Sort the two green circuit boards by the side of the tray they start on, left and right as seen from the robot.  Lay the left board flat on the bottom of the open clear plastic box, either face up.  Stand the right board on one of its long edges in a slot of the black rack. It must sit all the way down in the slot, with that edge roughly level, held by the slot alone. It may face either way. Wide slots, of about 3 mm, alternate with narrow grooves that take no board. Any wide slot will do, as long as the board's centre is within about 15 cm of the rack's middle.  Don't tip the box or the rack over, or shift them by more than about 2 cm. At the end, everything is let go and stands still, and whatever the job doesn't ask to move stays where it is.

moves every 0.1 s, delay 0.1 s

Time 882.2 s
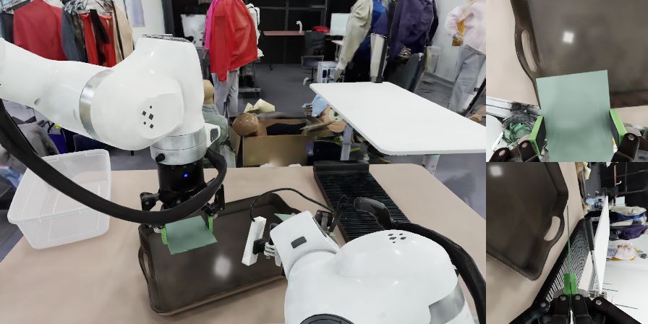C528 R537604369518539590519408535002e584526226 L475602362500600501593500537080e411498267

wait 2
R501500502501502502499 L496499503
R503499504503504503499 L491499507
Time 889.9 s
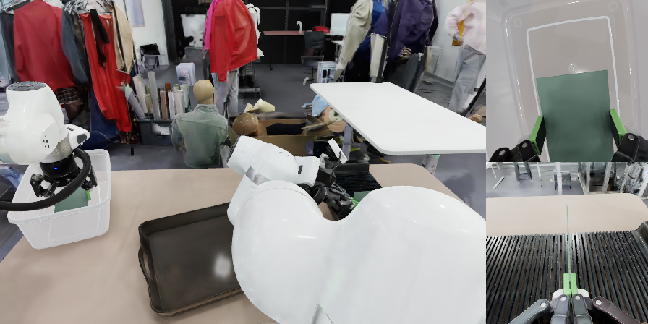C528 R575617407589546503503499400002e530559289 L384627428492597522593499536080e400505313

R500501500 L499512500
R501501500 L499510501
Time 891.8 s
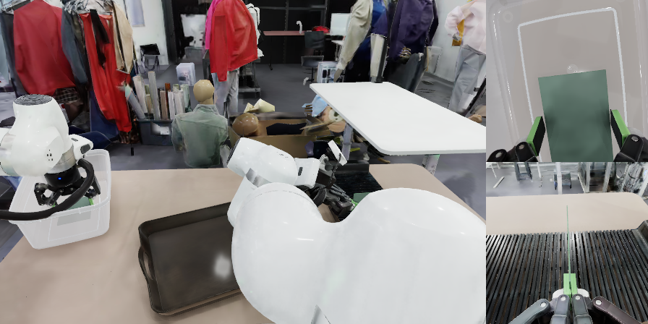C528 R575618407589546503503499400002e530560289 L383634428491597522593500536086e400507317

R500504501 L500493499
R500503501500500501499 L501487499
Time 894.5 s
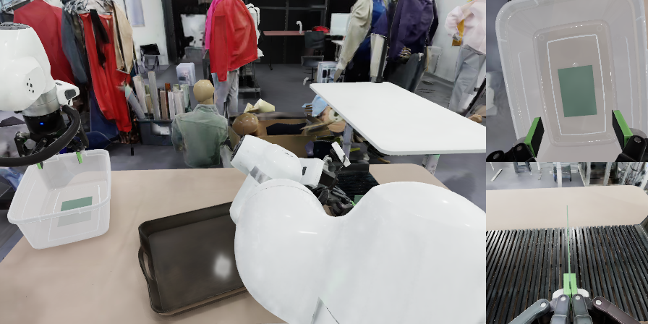C528 R575620407587550502503499400002e531559289 L383599428491597522593500536088e402500300

R500502499
R500502499
R500502499
R500502499
R500502499
R500502499500500501540
R500502499500500501540
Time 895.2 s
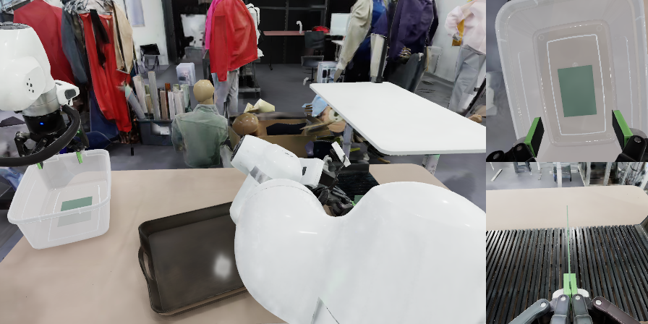C528 R575620407587550502503499400003e531558289 L383599428492597522593500536088e402500300

R500500500500500500540
R500496500501500499540
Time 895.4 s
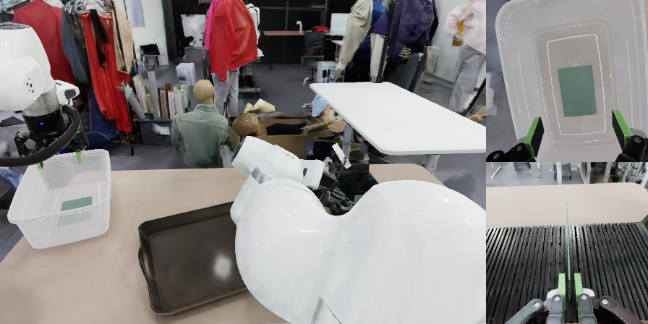C528 R575621407586551502503499400018e531558289 L383599428492597522593500536088e402500300

R497494500501500499539
R495493499500500499530
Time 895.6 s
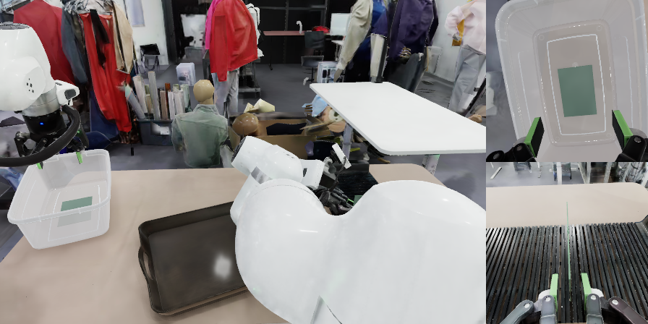C528 R575621407586551503503499400035e531558289 L383599428492597522593500536088e402500300

R488488499500500499522
R483484498500500499513
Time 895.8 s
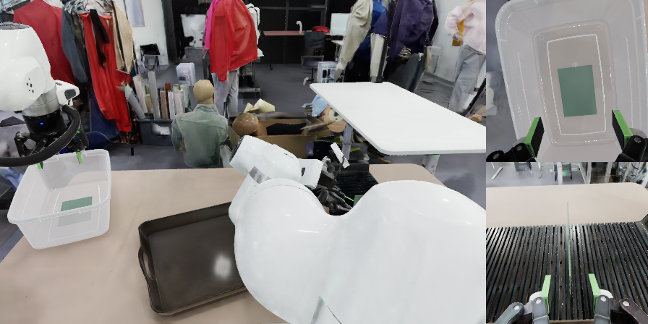C528 R573620407586551503504500400053e531558289 L383599428492597522593500536088e402500300

R479478498500500500505
R479474498
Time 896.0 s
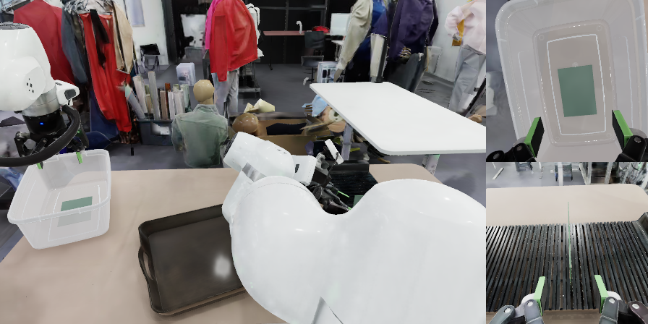C528 R569617407586551503504499400062e531557289 L383599428492597522593500536088e402500300

R480470499
R481469498
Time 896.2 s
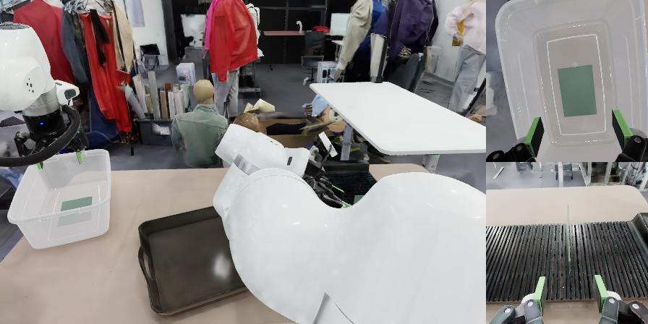C528 R565612407586551503504500400062e531556289 L383599428492597522593500536088e402500300

R487477498
R492484499
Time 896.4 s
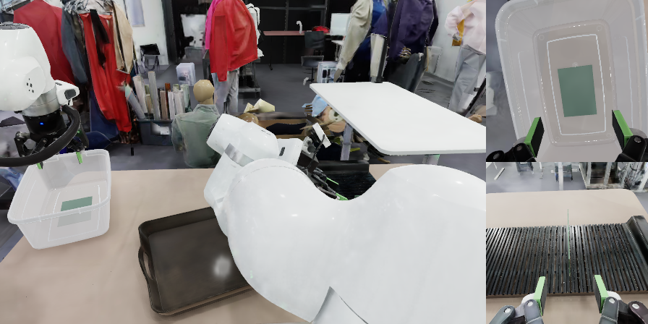C528 R561607406586551503504500400062e532554289 L383599428492597522593500536088e402500300

R498492500
R499495500
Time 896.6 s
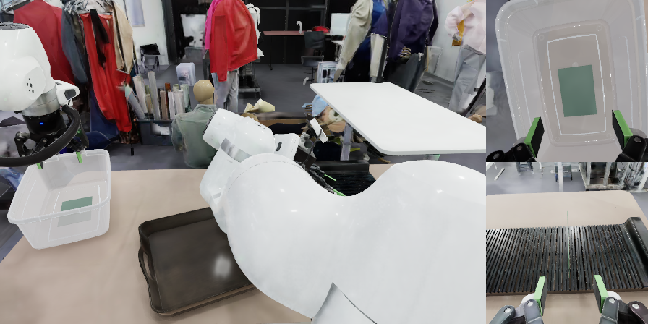C528 R560605407586551503504500400062e532554290 L383599428492597522593500536088e402500300

R500496499
R500496498
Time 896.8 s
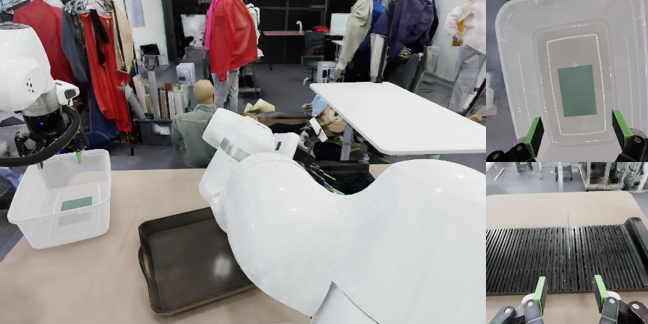C528 R560605407586551503504499400062e532554290 L383599428492597522593500536088e402500300

R500496498
R500496498
R500496499
R500496499
R500497499
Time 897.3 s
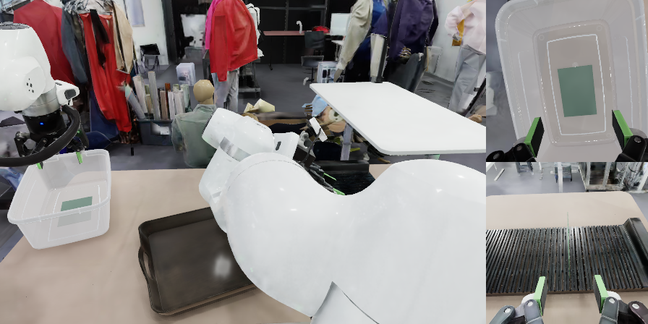C528 R560605407586551503504499400062e532554290 L383599428492597522593500536088e402500300

R500498499
R500498499
R500498499
R500498499
R500498499
R500498499
hold
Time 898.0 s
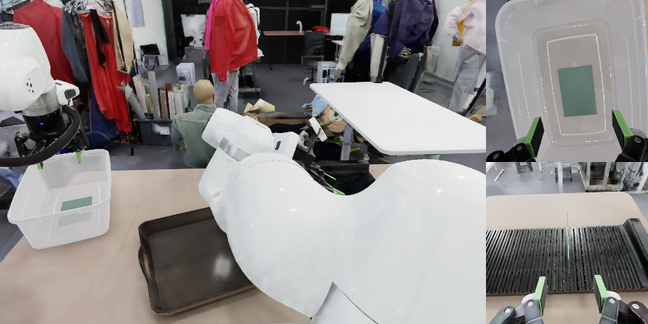C528 R560604406586551503504499400062e532554290 L383599428492597522593500536088e402500300

hold
hold
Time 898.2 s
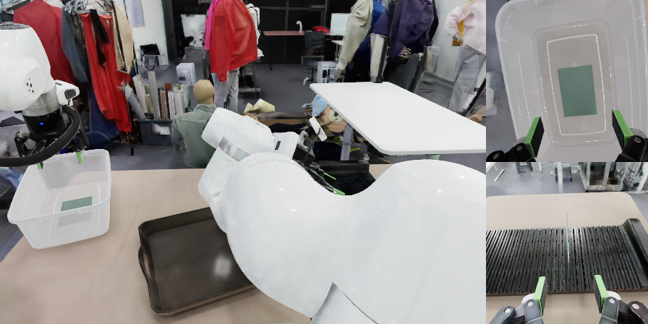C528 R560604406586551503504499400062e532554290 L383599428492597522593500536088e402500300

hold
hold
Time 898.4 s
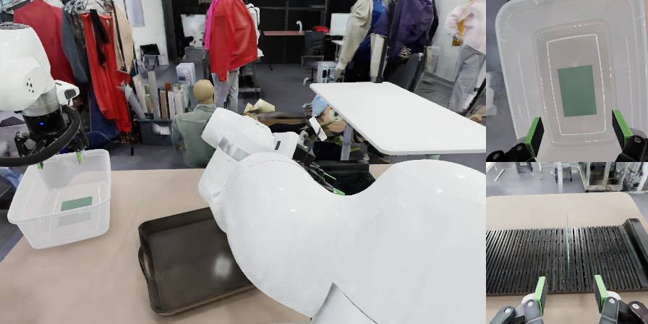C528 R560604406586551503504499400062e532554290 L383599428492597522593500536088e402500300

hold
hold
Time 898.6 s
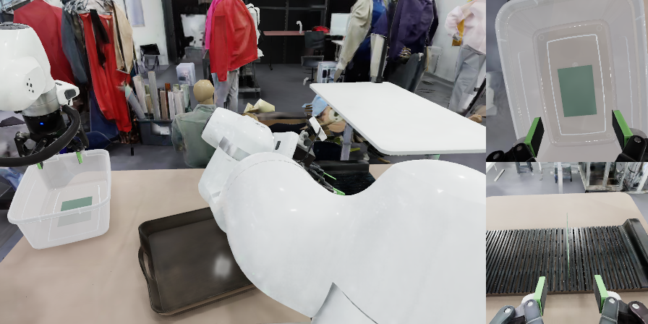C528 R560604406586551503504499400062e532554290 L383599428492597522593500536088e402500300

hold
hold
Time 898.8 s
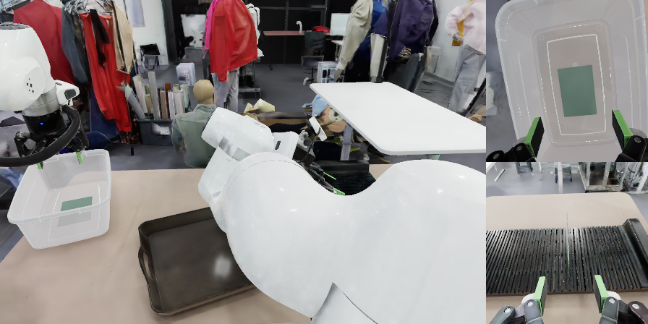C528 R560604406586551503504499400062e532554290 L383599428492597522593500536088e402500300

hold
hold
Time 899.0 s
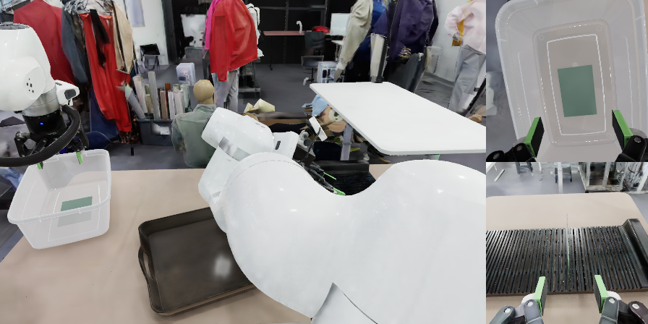C528 R560604406586551503504499400062e532554290 L383599428492597522593500536088e402500300

hold
hold
